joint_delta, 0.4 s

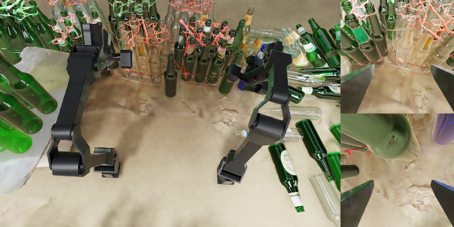R joints -18 98 82 -62 -24 -4, 358 -273 149, 31 33 -89, -13 -91 -38, 86. L joints 0 71 74 -45 0 -1, 354 234 281, 75 1 -67, 2 -100 0, 85. Camera -174 -3 853, 47 1 -88, 5 -100 2

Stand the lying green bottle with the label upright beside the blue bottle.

R428492481495505569500
